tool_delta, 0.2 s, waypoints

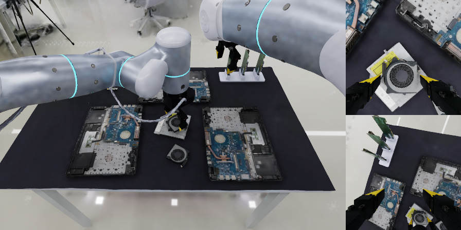R 183 452 669, 1 99 17, 29 16 -94, 83. L -11 643 542, 0 100 0, 56 0 -83, 84. Camera 679, -2 74 67, 100 3 0

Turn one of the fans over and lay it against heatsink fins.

R485514487509502484501 L500501504501501499460
